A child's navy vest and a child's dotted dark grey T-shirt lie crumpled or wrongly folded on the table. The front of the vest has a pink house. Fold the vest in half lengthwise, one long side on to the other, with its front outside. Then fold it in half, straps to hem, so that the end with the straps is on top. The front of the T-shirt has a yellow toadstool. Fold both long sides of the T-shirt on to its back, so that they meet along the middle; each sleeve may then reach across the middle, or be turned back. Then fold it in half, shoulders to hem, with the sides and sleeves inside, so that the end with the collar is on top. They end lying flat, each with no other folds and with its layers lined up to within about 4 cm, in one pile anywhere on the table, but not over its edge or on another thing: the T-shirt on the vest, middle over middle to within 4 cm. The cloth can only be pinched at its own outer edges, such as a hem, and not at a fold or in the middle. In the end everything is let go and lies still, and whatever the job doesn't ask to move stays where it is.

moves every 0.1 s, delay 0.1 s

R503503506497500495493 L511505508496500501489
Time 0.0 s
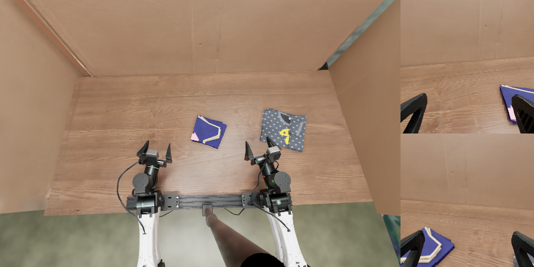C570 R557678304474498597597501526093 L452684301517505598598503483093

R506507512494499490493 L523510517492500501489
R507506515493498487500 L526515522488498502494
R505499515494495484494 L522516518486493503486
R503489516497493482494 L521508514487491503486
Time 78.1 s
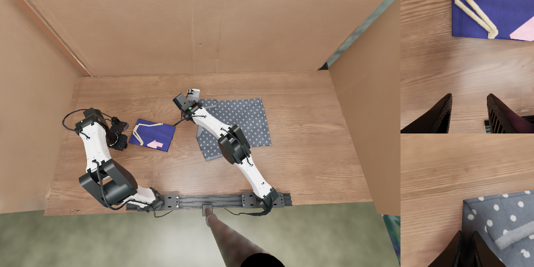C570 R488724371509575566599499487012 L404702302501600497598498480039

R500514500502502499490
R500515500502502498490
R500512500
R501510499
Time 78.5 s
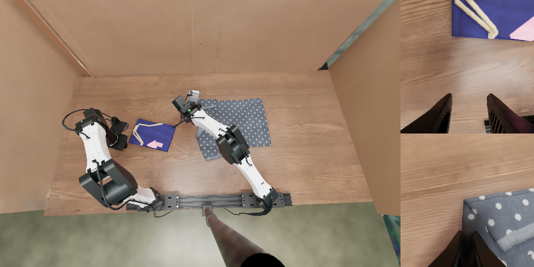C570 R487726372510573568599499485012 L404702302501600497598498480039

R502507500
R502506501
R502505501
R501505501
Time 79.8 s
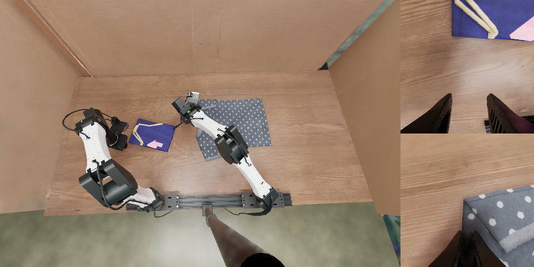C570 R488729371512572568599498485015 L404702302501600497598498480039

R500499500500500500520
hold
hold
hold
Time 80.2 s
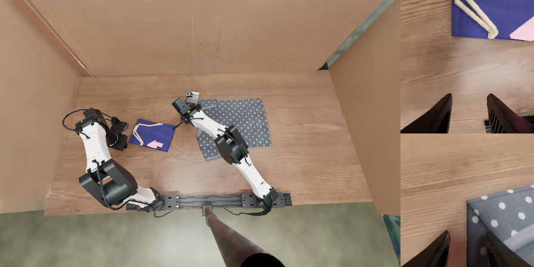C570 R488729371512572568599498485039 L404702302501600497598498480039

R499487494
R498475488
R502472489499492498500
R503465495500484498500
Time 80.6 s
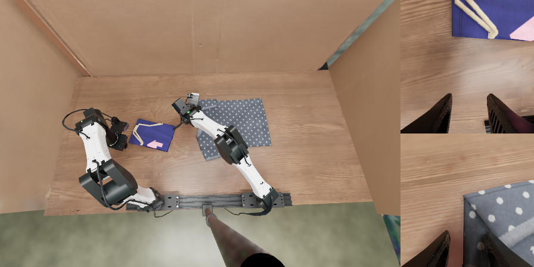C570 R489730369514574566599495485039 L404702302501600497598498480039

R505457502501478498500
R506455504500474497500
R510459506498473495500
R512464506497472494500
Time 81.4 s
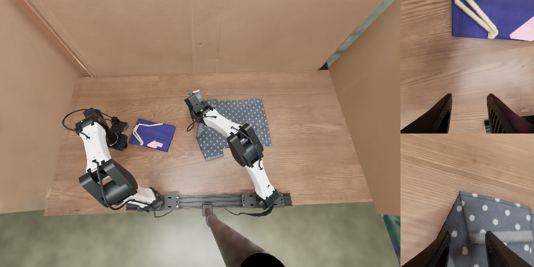C570 R495724367495578562594483529039 L404702302501600497598498480039

R506473502499469496500
R506474501499469496500
R506473502499469496500
R507474500499469496500
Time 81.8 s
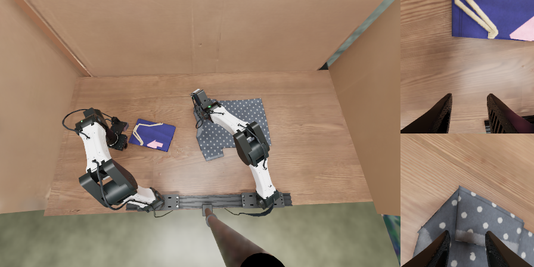C570 R499724367486582555581478554039 L404702302501600497598498480039

R507473501499469497500
R505470503500469498500
R503465506501469499500
R501461510503469500500
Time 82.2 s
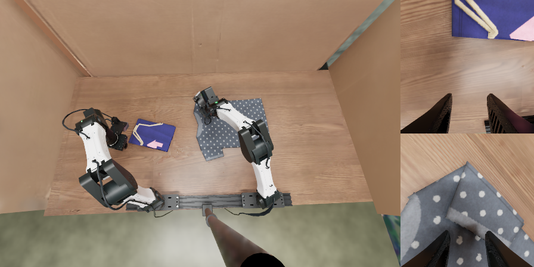C570 R505726364481588543562477575039 L404702302501600497598498480039

R501465510503469500500
R502472508502469500500
R503480508501469499500
R504489507500469499500
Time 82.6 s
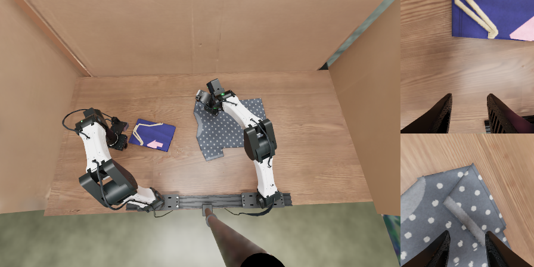C570 R509720365475590535539476589039 L404702302501600497598498480039

R505498506499469498500
R506500505500469498500
R505498506501471499500
R504496506501474500500
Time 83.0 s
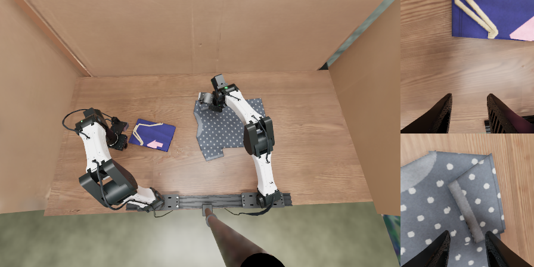C570 R513723365474594522511480597039 L404702302501600497598498480039

R502494507501478501500
R499492507502484503500
R500492507502486504500
R501493505501486503500
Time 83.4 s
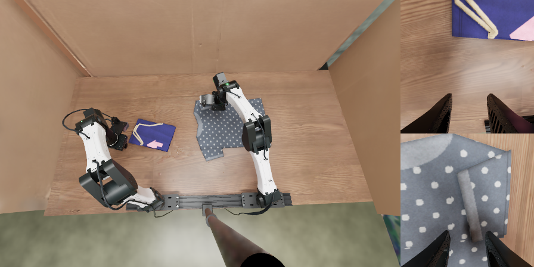C570 R515725365475596516491482598039 L404702302501600497598498480039

R503495505500486503500
R504496506500486502500
R502494506501489503500
R499492506502493505500
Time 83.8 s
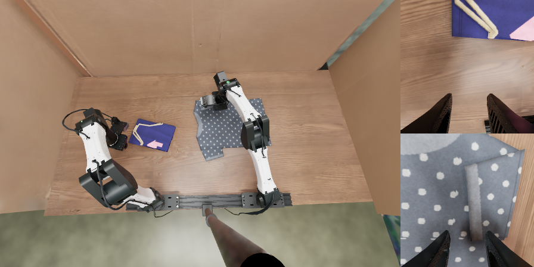C570 R517726365476596511479484596039 L404702302501600497598498480039

R498489505501496506500
R498489503501498506500
R498489504501498506500
R499490502500499505500
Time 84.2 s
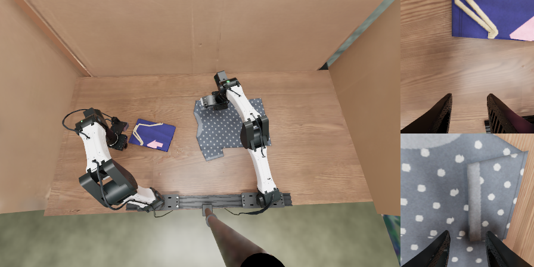C570 R517726365476596510475483595039 L404702302501600497598498480039

R499491503500499504500
R498492503501500504500
R497496502
R499500498
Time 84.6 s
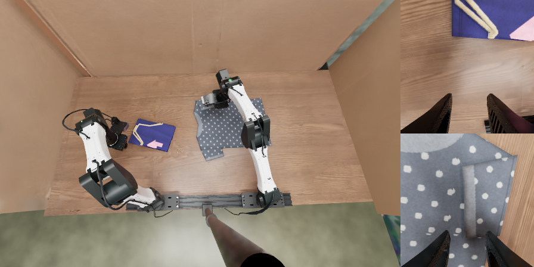C570 R517724366472595511475482595039 L404702302501600497598498480039

hold
hold
hold
hold
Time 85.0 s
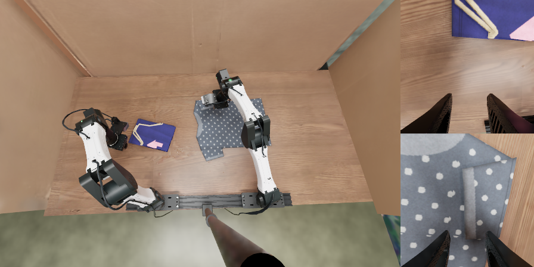C570 R517724366471595510475482595039 L404702302501600497598498480039

hold
hold
R500497501
R500497501
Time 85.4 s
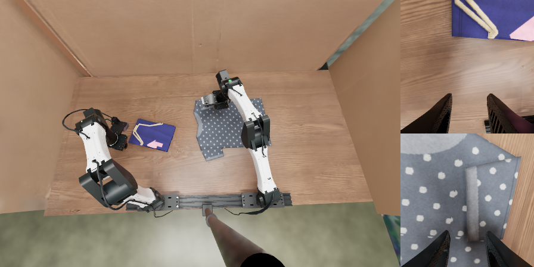C570 R517725366471595509475483595039 L404702302501600497598498480039

R500497501
R498501504501499500487
R496505506502498500487
R494508508502498500493
R493510508502497500500
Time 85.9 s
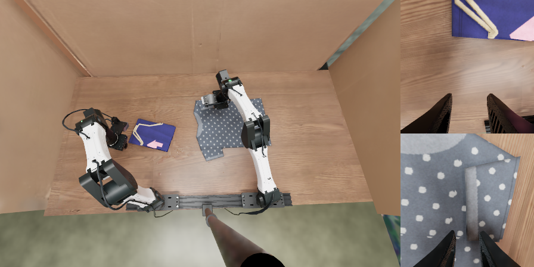C570 R517725366471595510475482595026 L404702302501600497598498480039

R493514508501497500500
R494518504
R496519502
R496519501
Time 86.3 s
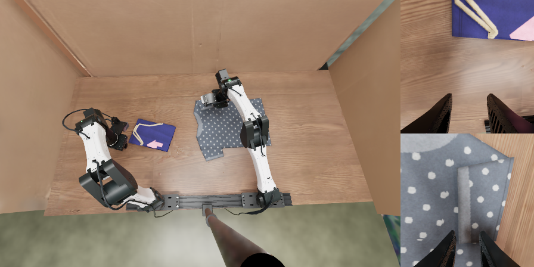C570 R516726368470595512474480594026 L404702302501600497598498480039

R497518500
R498519497
R498519496497499498500
R498519495497499498500
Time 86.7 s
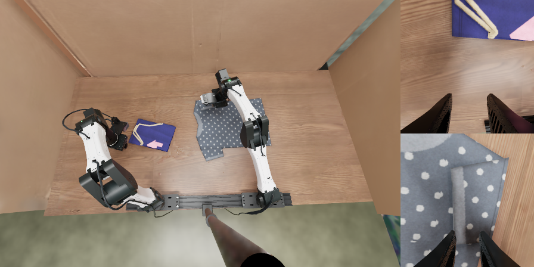C570 R516726370469594514474478594026 L404702302501600497598498480039

R499518495497499498500
R500518495497499498500
R500516496497499498500
R500513497
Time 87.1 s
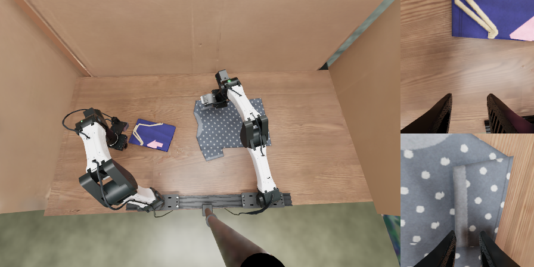C570 R516728369470594513474479594026 L404702302501600497598498480039

R499507498
R499499500
R498495501
R498495501
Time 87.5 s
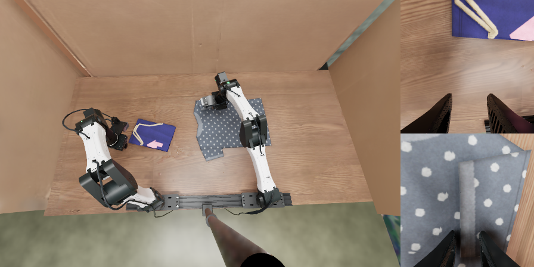C570 R516732368471595510473482595026 L404702302501600497598498480039

R498495502
R498495503
R498495502
R498497501
hold
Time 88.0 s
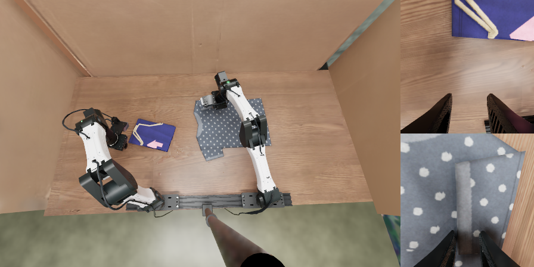C570 R516731369471595511473480594026 L404702302501600497598498480039

hold
hold
R500499500500500501474
R500499500500500501474
R500499500500500501489
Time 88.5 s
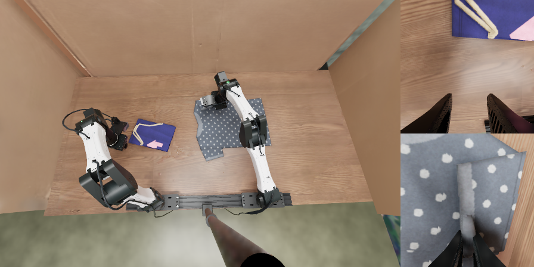C570 R516731369471595511473480594012 L404702302501600497598498480039

R500499499500500501489
R500499499500500500489
hold
hold
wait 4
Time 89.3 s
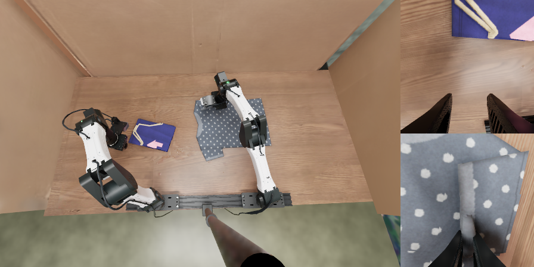C570 R516731369471595511473481594012 L404702302501600497598498480039

hold
R500485505507502502490
R500471510514504504490
R501459509515506504490
R502448511514508503490
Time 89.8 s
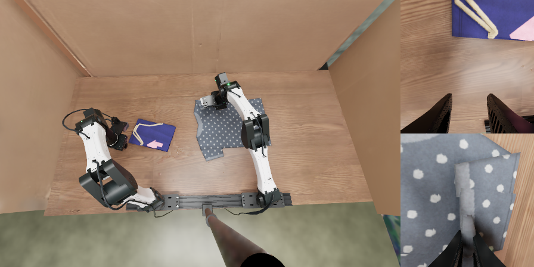C570 R515729370469593519474472593012 L404702302501600497598498480039

R502444509513510502490
R502447506512511502490
R501450501509511501490
R501451499508511501490
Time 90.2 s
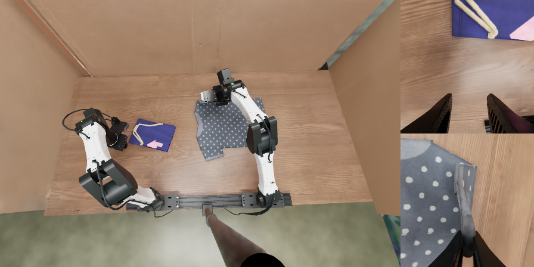C570 R515714373468588533481459589012 L404702302501600497598498480039

R502454494505510500490
R504458488501510500490
R504464479498509499490
R504467474498508500490
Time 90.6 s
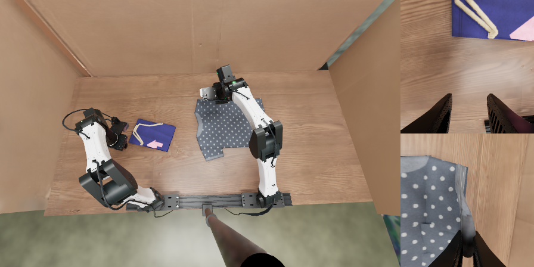C570 R515703369470588537487458590012 L404702302501600497598498480039

R503470469498507500490
R504475465497506500490
R504485467498505500490
R504493471499504500490
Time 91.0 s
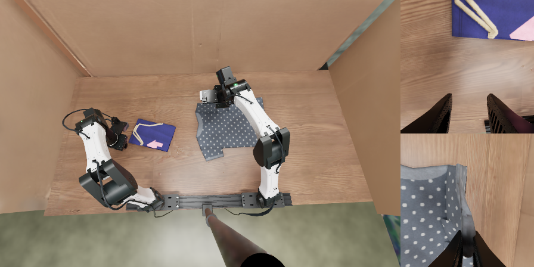C570 R515696358472590534491462592012 L404702302501600497598498480039

R503497476500504500490
R502496487501504500490
R502494491502503500490
R502494492503503500490
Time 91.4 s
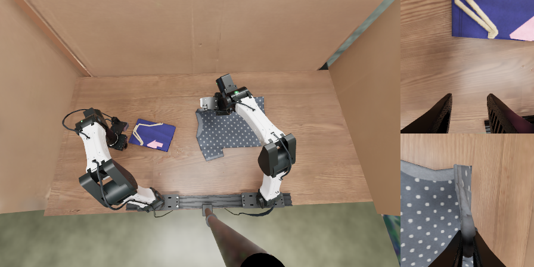C570 R516697349473591532492464593012 L404702302501600497598498480039

R502494491502503500490
R501493492502503500490
R501493494503503500490
R502494495503503500490
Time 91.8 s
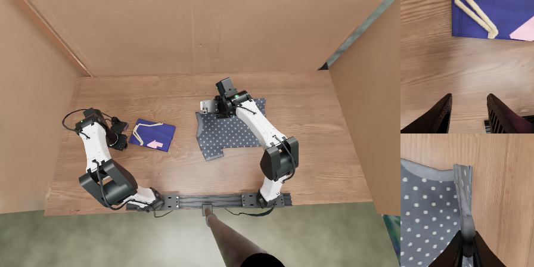C570 R516698345473591532492464593012 L404702302501600497598498480039

R502494495502502500490
R502494495502502500490
R501493498503502501490
R500492500503502501490
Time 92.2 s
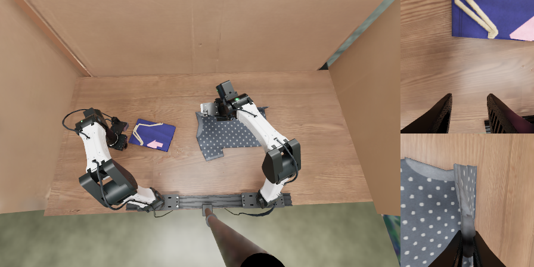C570 R517698343473591532492464593012 L404702302501600497598498480039

R500492502502503501490
R500492503502503500490
R500492503502502500490
R500492503502502500490
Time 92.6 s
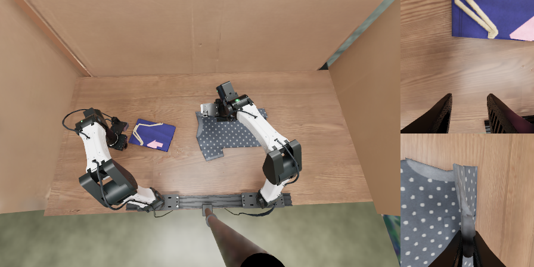C570 R516698343473591533492464593012 L404702302501600497598498480039

R500492503502502500490
R500492503
R500493503
R500494503
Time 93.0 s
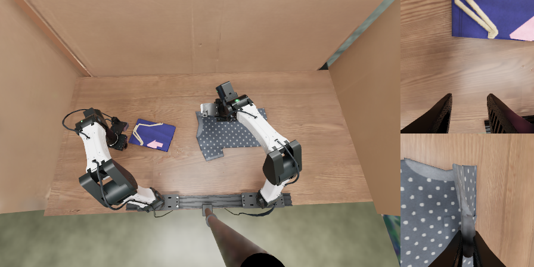C570 R517698343474590534494463593012 L404702302501600497598498480039

R499495502
R499495502
R499496502
R500498501
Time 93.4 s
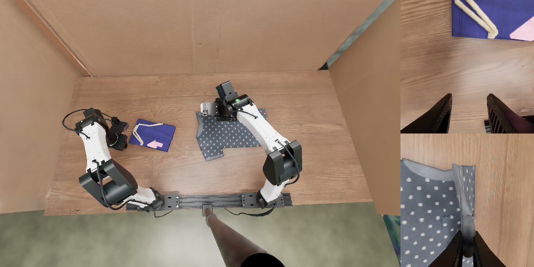C570 R517697343474590535494463593012 L404702302501600497598498480039

hold
hold
hold
R501514498494496500490
R502528495488492499490
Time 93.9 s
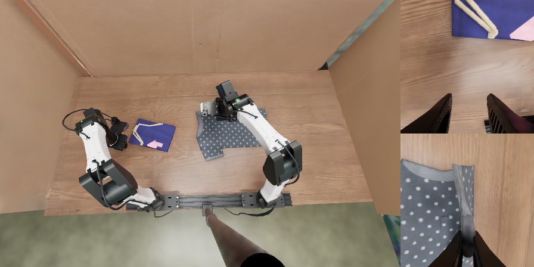C570 R517696343474590535494463593012 L404702302501600497598498480039

R502540494483488499490
R501553493480486499490
R503558488479490498490
R502555483480493499490
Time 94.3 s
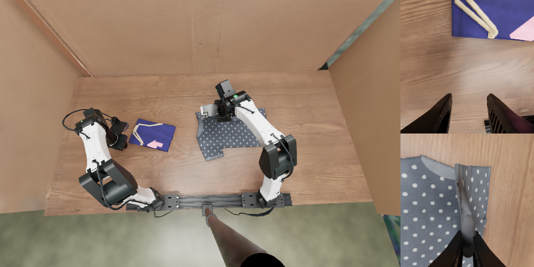C570 R517704340474595519484477596012 L404702302501600497598498480039

R500548482483496500490
R501544482485498500490
R502543481486499500490
R504539482488499499490
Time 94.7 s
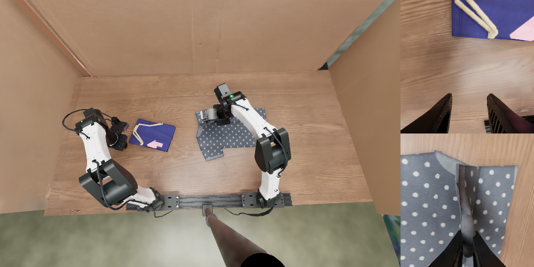C570 R517712336474596507481488597012 L404702302501600497598498480039

R505541483488499499490
R505540485489499499490
R505541485489499499490
R505539485489500499490
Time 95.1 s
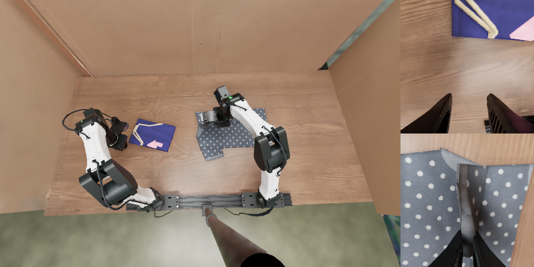C570 R517716335475597503481492598012 L404702302501600497598498480039

R505537485489500499490
R505536485490500499490
R505537485490500499490
R505537485489500499490
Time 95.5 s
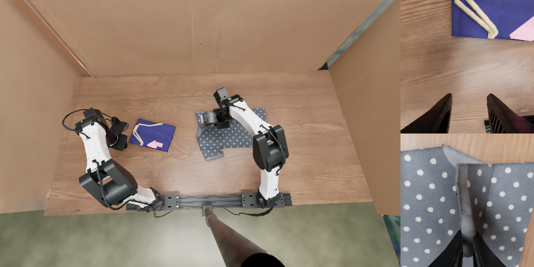C570 R517719334475597501481494598012 L404702302501600497598498480039

R505534486490500499490
R505531486491500499490
R505527487491500500490
R504526487491500500490
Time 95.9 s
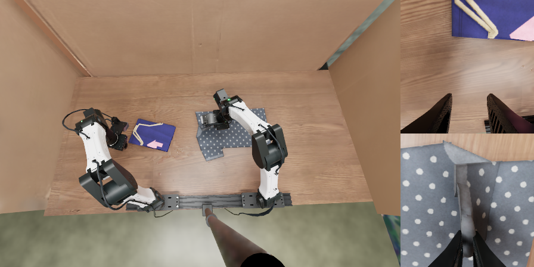C570 R517722333476597500480495598012 L404702302501600497598498480039

R504526488492500500490
R505526488492500499490
R505523489493500499490
R503513493496499500490
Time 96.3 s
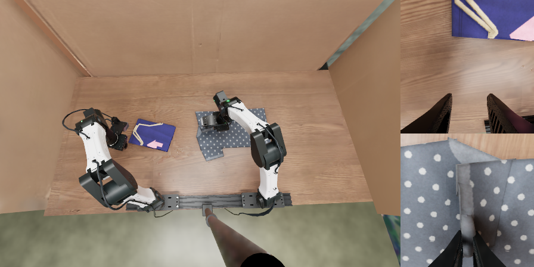C570 R518726331476597495480500598012 L404702302501600497598498480039

R500504498
hold
hold
hold
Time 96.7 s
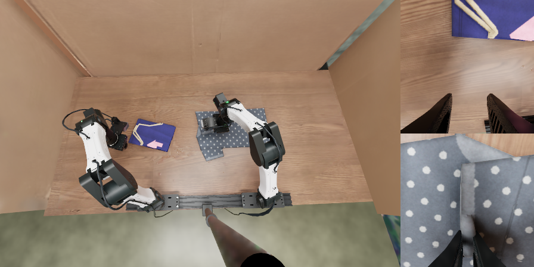C570 R518728329476597492480503598012 L404702302501600497598498480039

hold
hold
R501500501500501499529 L515502501501504499500
R501500501500501499529 L530505501501508498500
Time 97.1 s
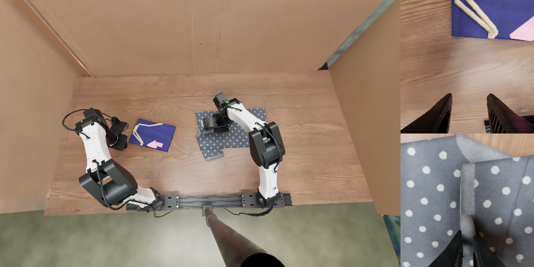C570 R518728329476597492479503598015 L404702301501600497598498480039

R501500501500501500520 L542507500502512498500
L535503502504510498500
R502491501 L535502505504509498500
R503482501 L538505508504510498500
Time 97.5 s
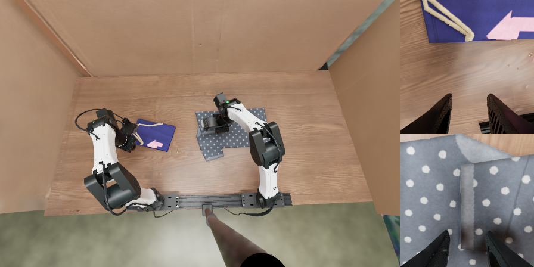C570 R518728329476597492479503598039 L414704301503600497595496469039

R503473503 L546507510504512497500
R500471507 L535505507504508497500
R510471511507501501500 L535504506504508497500
R523471509509503500500 L538504507504508498500
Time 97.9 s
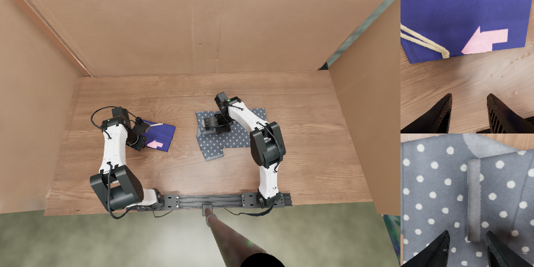C570 R520726328477597489481507598039 L425707304504600499591495458039

R534469507510504499500 L546506508504510497500
R530473504509503498500 L535504506503507497500
R531478503509502497500 L535504502503507497500
R533482502509502496500 L539505501503508497500
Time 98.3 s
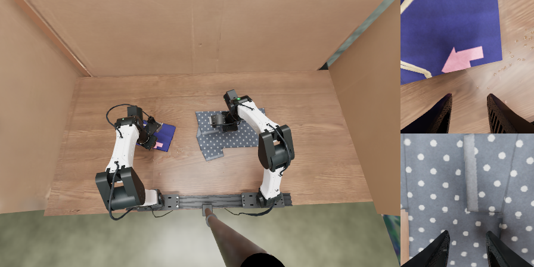C570 R529721329477597494486503599039 L437708307506600500585495448039

R540482501509503495500 L546506500503509497500
R532481503509502496500 L536504499502506497500
R532482503509502496500 L535503496503506497500
R534484502509502496500 L538504495503507497500
